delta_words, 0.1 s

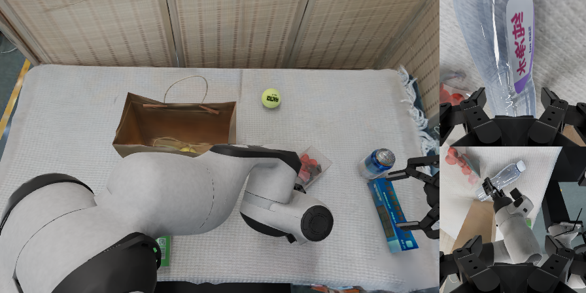R 345 575 130, -71 70 0, -1 -1 -100, 85. L 167 877 208, -6 93 37, -85 15 -50, 75. Camera 906, 1 92 39, 100 -1 0

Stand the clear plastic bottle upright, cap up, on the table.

R right 0 tipaway 0 open 1 L right 1 down 1 ccw 5 open 1
